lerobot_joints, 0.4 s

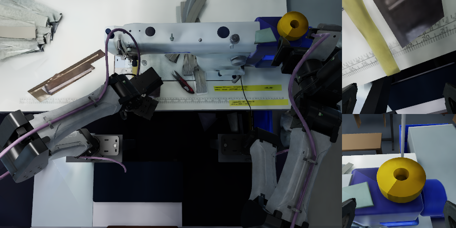R joints -22 43 43 -28 -15 -8, 277 -350 270, 89 -8 -45, -9 -100 0, 90. L joints -52 84 48 -55 -3 -26, 146 114 67, 4 4 -100, -43 -90 -5, 88. Camera 23 -21 853, 11 2 -99, 0 -100 -2
{"right_j1.pos": -21.7, "right_j2.pos": 43.2, "right_j3.pos": 43.3, "right_j4.pos": -28.0, "right_j5.pos": -14.7, "right_j6.pos": -7.7, "right_grip.pos": 100, "left_j1.pos": -51.5, "left_j2.pos": 83.8, "left_j3.pos": 48.4, "left_j4.pos": -54.8, "left_j5.pos": -3.0, "left_j6.pos": -26.4, "left_grip.pos": 99}

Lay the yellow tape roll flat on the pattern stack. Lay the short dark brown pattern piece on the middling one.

{"right_j1.pos": -21.7, "right_j2.pos": 43.2, "right_j3.pos": 43.3, "right_j4.pos": -28.0, "right_j5.pos": -14.7, "right_j6.pos": -7.7, "right_grip.pos": 100, "left_j1.pos": -53.1, "left_j2.pos": 88.2, "left_j3.pos": 52.2, "left_j4.pos": -53.0, "left_j5.pos": -1.7, "left_j6.pos": -43.2, "left_grip.pos": 100}
